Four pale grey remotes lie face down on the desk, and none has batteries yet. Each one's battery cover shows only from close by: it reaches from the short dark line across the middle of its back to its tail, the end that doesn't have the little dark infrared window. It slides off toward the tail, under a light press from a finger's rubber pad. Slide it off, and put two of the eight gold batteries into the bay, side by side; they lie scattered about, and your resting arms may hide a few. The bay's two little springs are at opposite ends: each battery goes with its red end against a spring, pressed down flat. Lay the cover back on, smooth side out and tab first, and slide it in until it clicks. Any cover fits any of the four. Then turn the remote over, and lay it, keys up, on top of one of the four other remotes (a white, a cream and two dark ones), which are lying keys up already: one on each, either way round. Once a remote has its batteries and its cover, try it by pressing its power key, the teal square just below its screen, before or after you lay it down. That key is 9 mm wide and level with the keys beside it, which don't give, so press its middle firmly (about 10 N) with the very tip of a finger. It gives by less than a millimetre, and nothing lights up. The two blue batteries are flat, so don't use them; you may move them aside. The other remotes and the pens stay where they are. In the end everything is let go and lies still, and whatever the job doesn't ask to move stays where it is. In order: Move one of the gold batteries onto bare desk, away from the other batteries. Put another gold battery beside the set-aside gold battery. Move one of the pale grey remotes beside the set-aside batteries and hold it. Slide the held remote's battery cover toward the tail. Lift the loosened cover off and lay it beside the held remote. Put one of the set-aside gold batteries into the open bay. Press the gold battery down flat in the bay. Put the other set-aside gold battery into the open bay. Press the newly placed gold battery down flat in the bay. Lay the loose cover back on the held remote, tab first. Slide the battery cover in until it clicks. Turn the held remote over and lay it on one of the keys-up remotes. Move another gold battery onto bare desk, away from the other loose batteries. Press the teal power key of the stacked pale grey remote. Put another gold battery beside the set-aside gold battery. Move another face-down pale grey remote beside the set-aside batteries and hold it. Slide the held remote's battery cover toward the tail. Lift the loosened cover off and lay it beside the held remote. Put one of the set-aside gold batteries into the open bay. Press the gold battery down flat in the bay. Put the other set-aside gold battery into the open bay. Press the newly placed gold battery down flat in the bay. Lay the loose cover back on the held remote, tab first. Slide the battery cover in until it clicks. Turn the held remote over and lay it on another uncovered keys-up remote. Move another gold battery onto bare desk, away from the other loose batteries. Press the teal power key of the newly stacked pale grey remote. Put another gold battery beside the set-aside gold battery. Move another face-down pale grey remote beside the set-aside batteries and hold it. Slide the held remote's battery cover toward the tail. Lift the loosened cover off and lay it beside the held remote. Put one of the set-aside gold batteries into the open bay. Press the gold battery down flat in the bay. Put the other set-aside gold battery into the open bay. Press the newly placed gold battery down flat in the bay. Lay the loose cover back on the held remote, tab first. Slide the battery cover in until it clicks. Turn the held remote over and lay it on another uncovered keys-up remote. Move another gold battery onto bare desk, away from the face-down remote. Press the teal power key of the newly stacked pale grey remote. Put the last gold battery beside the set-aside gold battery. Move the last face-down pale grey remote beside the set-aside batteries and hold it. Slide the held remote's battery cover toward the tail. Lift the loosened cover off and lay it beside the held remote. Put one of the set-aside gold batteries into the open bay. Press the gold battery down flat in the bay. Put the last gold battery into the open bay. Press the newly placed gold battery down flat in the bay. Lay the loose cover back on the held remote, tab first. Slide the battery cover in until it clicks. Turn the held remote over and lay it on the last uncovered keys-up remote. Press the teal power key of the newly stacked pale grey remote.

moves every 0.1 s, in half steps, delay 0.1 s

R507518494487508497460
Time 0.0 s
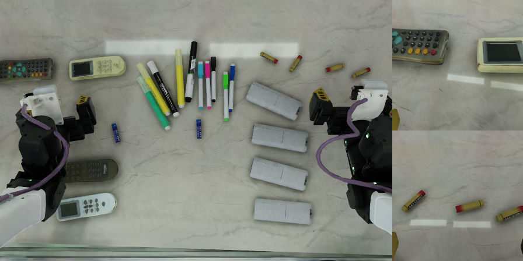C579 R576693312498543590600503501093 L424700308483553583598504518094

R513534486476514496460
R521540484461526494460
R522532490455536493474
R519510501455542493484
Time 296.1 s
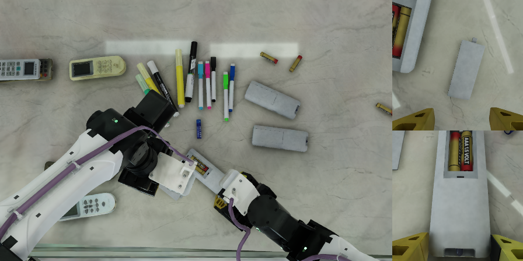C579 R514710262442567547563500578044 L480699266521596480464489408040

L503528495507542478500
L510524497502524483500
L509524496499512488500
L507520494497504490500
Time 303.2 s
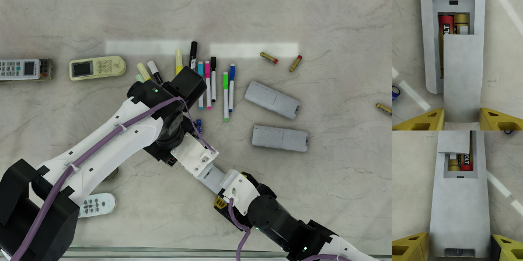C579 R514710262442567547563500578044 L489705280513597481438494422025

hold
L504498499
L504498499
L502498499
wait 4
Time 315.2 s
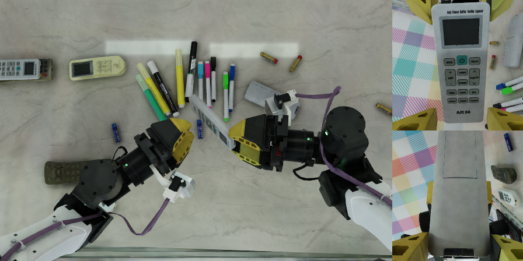C579 R514670281402514512510595469044 L497673287579510560509596472036

L499504498
hold
L500504500
L500504500
L500504500499500502540
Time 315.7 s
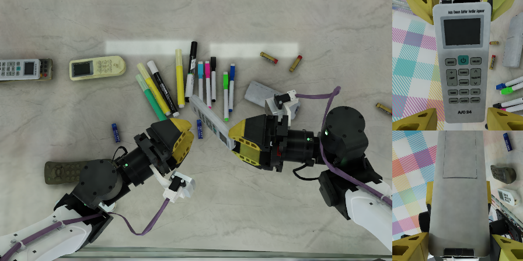C579 R514670281402514512510594469044 L497673287579510560509596472036

L500504500499500502540
L502506501497498503526
L505506505496498501506
L511506510
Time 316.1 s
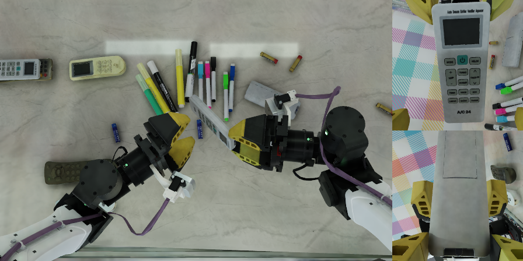C579 R514670281402514512510594469044 L497673287579510560509596472078

L516506514496496499500
L522512519494494502500
L524518521492494502500
L525518525492494502500
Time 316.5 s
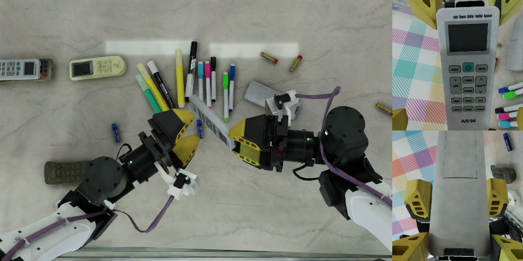C579 R514670281402514512510594469044 L499672288579509560510595472081

L524522527492494502500
L523524525493494504500
L523524523495496503500
L517520518495496503500
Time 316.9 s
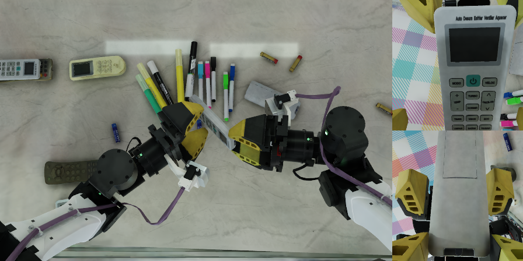C579 R514670281402514512510594469044 L503673292579509561511595471081

L512518515495496503500
L507516511497496503500
L506518507495496503500
L503522505495496503500
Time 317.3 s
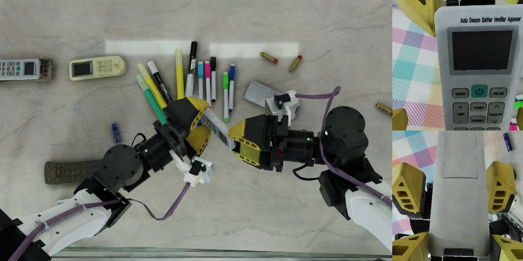C579 R514670281402514512510594469044 L505672293579509561511595471081

L503520503495498503500
L502518506495498503500
L502518506495498503500
L501516504
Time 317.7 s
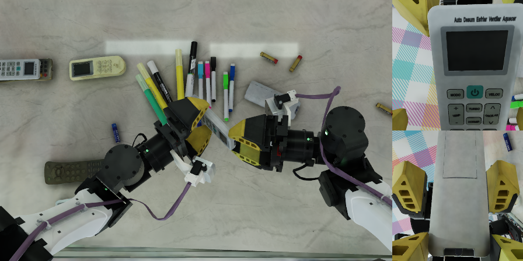C579 R514670281402514512510594469044 L505673293578510561511595471081

L501512502
L500506500
hold
hold
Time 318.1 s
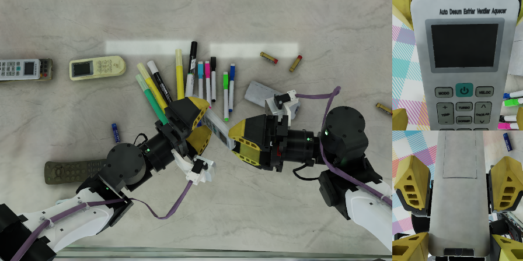C579 R514670281402514512510594469044 L505675294578512562510595469081

hold
hold
hold
L500498500502500499460
L500498500502500499460
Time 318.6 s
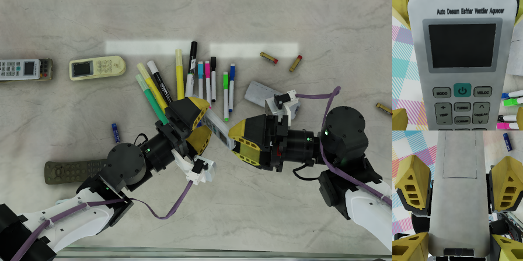C579 R514670281402514512510594469044 L505675294578512562510595469071

L500498500502500499474
L500498500502500499491
L500498500502500499492
L500498500502500499492
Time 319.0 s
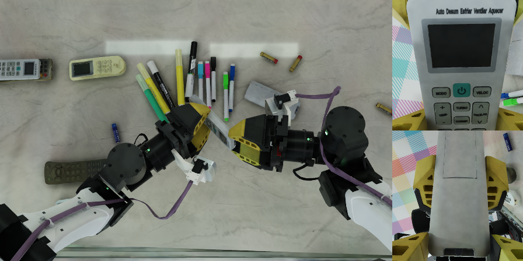C579 R514670281402514512510595469044 L505675294578512562510595469044

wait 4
R499500498500500500518
R499500498500500500518
R499500498500500500513
R498502501 L500492500
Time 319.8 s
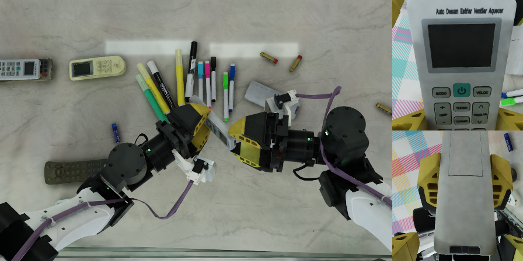C579 R514670281402514512510595469060 L505676294578513562509594468044

R498504501 L500492500
R498504501 L500492500
R513510493492498500500 L500492500
R525514485485496498500 L500492500
R552520478478498495500 L500492500
R573526471473500492500 L500492500
R583532470482504486500 L492510500493498506490
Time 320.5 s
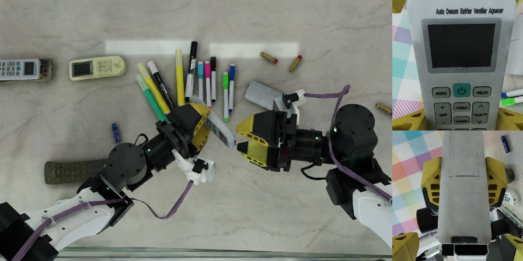C579 R519669282402515514510594466061 L505676294578513562509594468044

R585538468491508480500 L484530500483496515490
R585546478509512463500 L465546499472492526490
R589548491526514448500 L446556500462488535490
R602554502537510428500 L430552500456482538490
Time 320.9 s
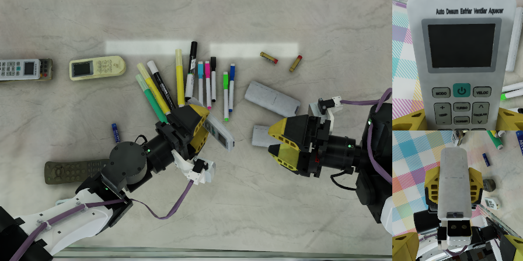C579 R534672282406526524517593468061 L504679293576520561505593463044

R615566503539506411500 L417554505453478541490
R635574504538492393500 L411550507451476542490
R649576503536478377500 L408548503449476542490
R660576504525454367500 L402548498447476543490
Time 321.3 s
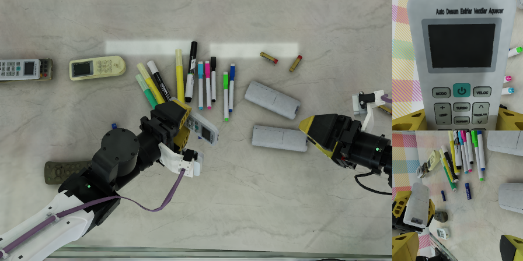C579 R553677288426553542554583489061 L494681295565541564496586448044

R666584502510438363500 L399548493445476541490
R666590496489418371500 L394548488439476543490
R664588488472406377500 L389546485437474543490
R653582493458392395500 L385542480432474542490
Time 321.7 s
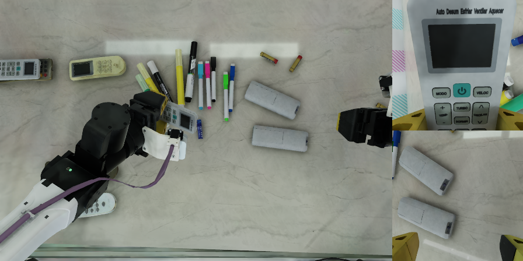C579 R578684295463585538593533517061 L482683300549563561492572431044

R643578494447386408500 L380548475429474543490
R615572499447394433500 L377562470418474544490
R591570499450406451500 L373570463413474545490
R554558486458430474500 L372566461410474542490
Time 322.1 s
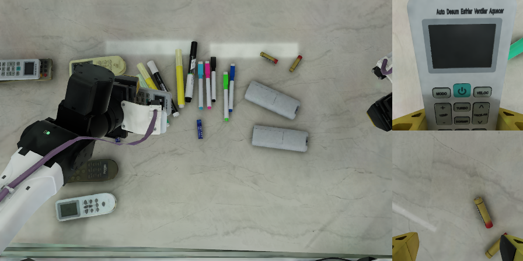C579 R599693304494599515580496559061 L467683306529582549494553415044

R529552476466452488500 L373558457409474538490
R511542464470472497500 L379552463413476533490
R503534464475486500500 L387550463417478530490
R500528467478492502500 L406546471429484522490
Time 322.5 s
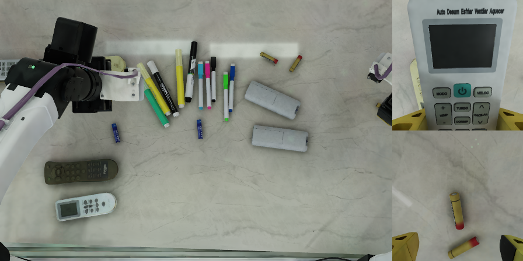C579 R604698307501600508564493577061 L451689313510596526503526403044

R498526468478496504500 L424542476440488518490
R498526468478498504500 L445534473454492512490
R498526468478498504500 L461530471463496508490
R497524466478500504500 L474524457466498505490
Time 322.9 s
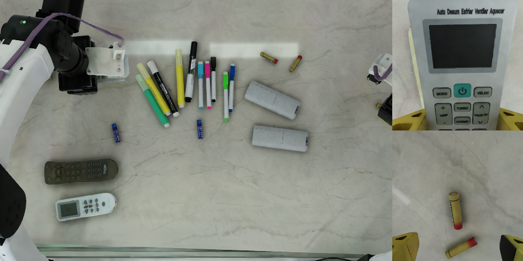C579 R605699307501600507562493578061 L442694321502599513509513401044

R497524466478500504500 L479520452468500504490
R496522468480500503500 L480518445470500504490
R497512472484500502500 L481516443470500504490
R497504482490500503500 L481516443470500504490
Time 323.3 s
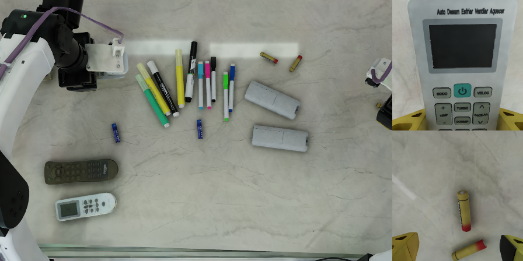C579 R604701304501600501562499579061 L441695323502599512509512401044

R497498490 L481516443470500504490
L481516443469500502490
L484514446472498503490
L489508451476500502490
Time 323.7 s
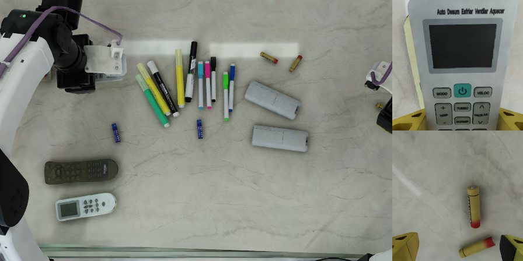C579 R604701302500600497562502578061 L440696321501600508509508401044

L496502460480500501490
L498500468485500500490
L498500476488500501490
L499502482492500500490
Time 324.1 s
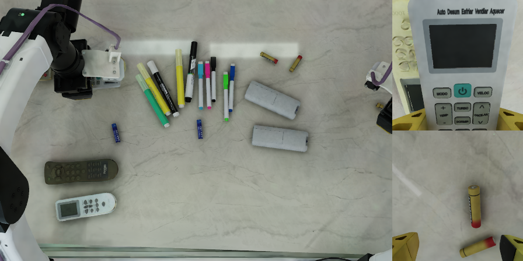C579 R604701302500600497562502578061 L439696317500600502510502400044

L499502488
L501502496
hold
hold
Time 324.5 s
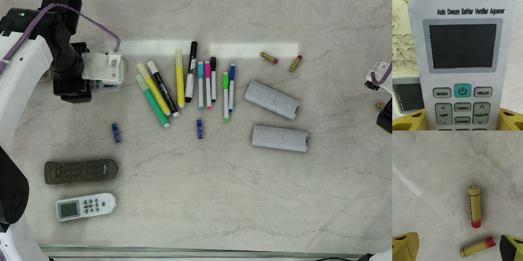C579 R604701302500600497562502578061 L438696316500600499510499400044

hold
R499502502502500499467 L500502506
R499502502502500499467 L500504515
R500508506502494499482 L497508530498498501490
R503516512504488499500 L497510544498496501490
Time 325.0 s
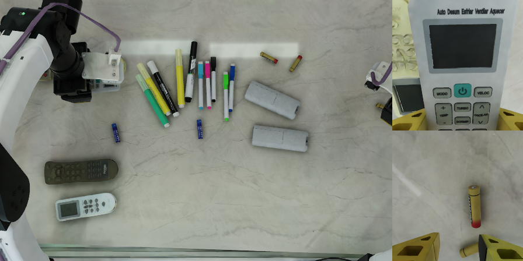C579 R604701302500600497562502579028 L438697317499600498510498400044

R505532517504480499500 L495510551
R506544523506476498500 L492512550500496500490
R506548521504480499500 L493512537
R504546515502488499500 L494516526
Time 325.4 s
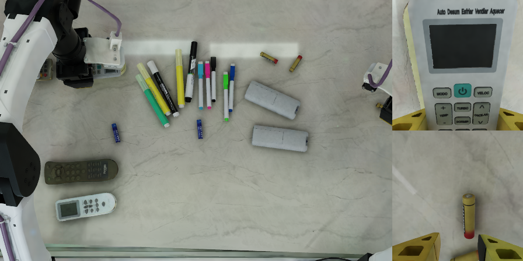C579 R605705304500600498556502583028 L438700325499600499511499401044

R503536510502492499500 L498520515496498501490
R502528506 L499522513
R501518502 L499522511
R498514499 L498518507
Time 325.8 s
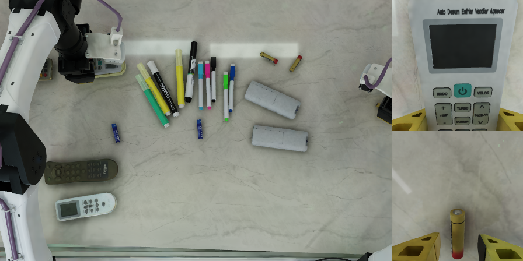C579 R606709306500600498552501585028 L437703328499600498512498401044

R497514497 L498510509
R497514495 L499506511
R497512495 L499506511
R497512495 L499506511
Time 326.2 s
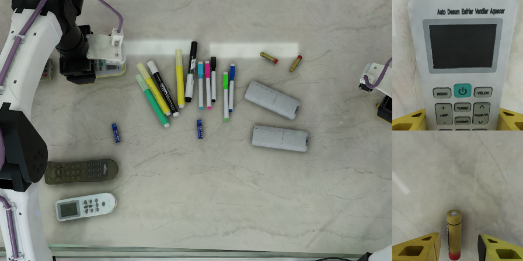C579 R606709307501600499552500585028 L437704328499600496512496401044

R497510495 L498506509
R499506498 L500504508
L500506506
L499504504
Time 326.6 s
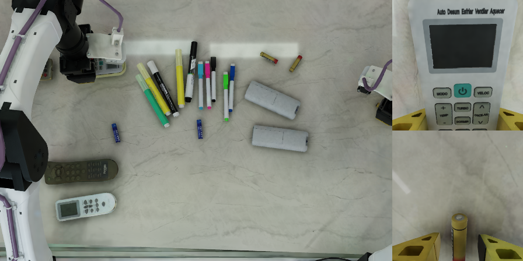C579 R605711306500600499552501586028 L437704329499600497512497401044

L499504504
L499504504
L499504502
L499504502
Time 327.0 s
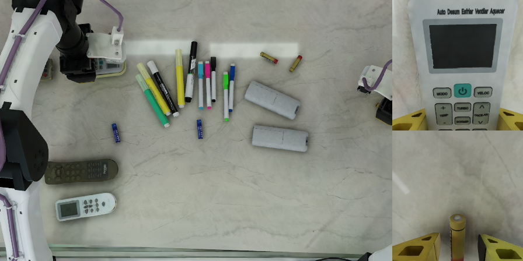C579 R606711306501600499552500586028 L437704329499600497512497401044

L499504502
L499504502
L499504502
L499504502
L501504502
L501504502
L501504502
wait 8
R498500499499500502479 L499502498500498500531
R498500501499500502479 L499502498500498500531
R500500500498500501491 L499500496500500500520
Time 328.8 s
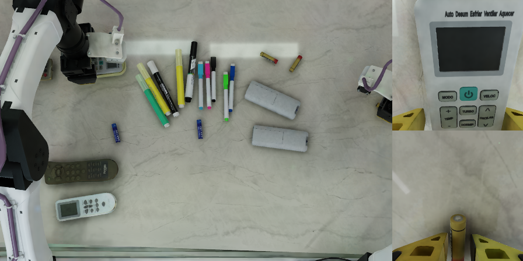C579 R606711306500600499552501586013 L437706330500600498512498401064

L498488492
L498482494
L499482496
R499466504502500499500 L499482496
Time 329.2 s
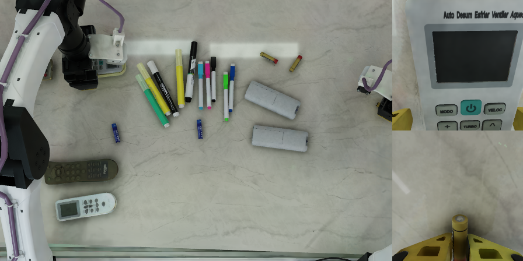C579 R605711306500600499552501586009 L437708330499600497513497401074

R500434508506500498500 L501482496
R480430489502504499500 L500476484496500501500
R460432467500510500500 L497468474490500501500
R422428446502520499500 L497454474490500501500
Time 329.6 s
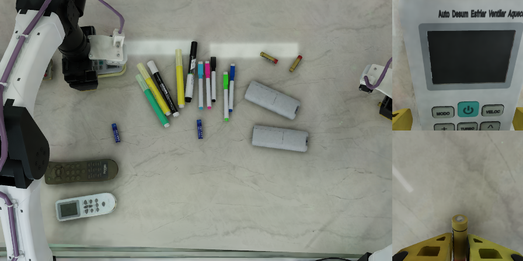C579 R605708305500600496552503585009 L437708329499600496513496401074

R388422434504528499500 L499442480494500500500
R361424427506536498500 L500424494504500507500
R352430425508546498500 L502414499512502513500
R351444419508552498500 L512436507516502523500
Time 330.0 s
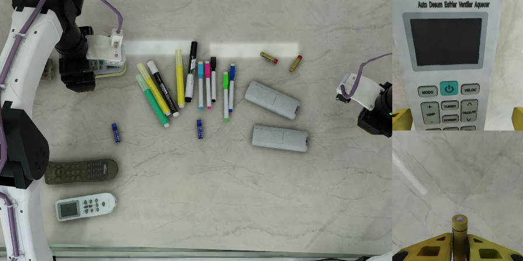C579 R587700295500600495558505581009 L436704327498600493513493401074

R352452416506558498500 L522464513518502528500
R353462418506560498500 L541480514517502527500
R355470420508564498500 L546490519518500522500
R357486417505566495500 L532490521518498514500
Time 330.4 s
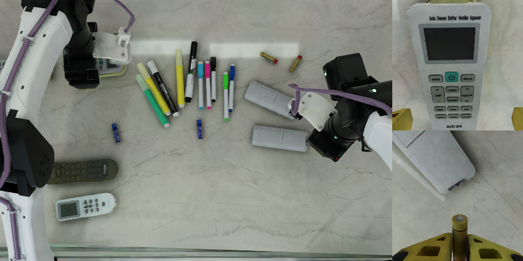C579 R561695282501600495571503571009 L440699328487599499511501401074

R359500417502568493500 L516490521515496509500
R342492440511568501500 L506492517512496505500
R325484461517570510500 L504490515511498503500
R319488462518570512500 L506490515509498504500
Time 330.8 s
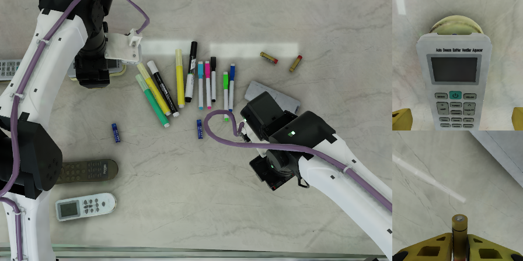C579 R536696269504600494583500555009 L443699329482598503511505401074

R318488458518570514500 L505490513509500502500
R334498442512568507500 L505488513509500502500
R348504430506568500500 L505488511506500500500
R353506435506564500500 L504490509
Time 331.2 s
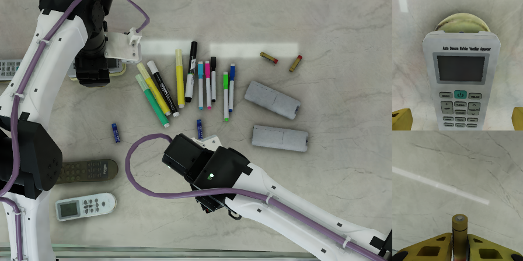C579 R508697258503600497594498535010 L442699330481598504512507401074

R362508437506562500500 L504490507
R394510451506554500500 L504490507
R422514462504546499500 L503490505
R449512486505534503500 L503492503
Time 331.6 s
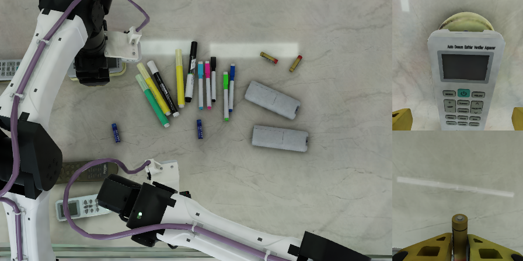C579 R486702247504600497599497514010 L442699330481598505512508401074

R455508503506524509500 L502496501
R465508509509516510500 L502496501
R466510511509510510500 L502496501
R466514511509508510500
